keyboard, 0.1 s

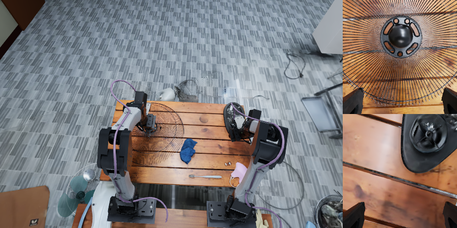R 363 1017 478, -9 95 31, 97 2 24, 77. L -148 906 492, 3 97 26, 99 0 -11, 74. Camera 1112, -1 85 52, 100 1 0

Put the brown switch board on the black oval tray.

R> a3 s9 e4
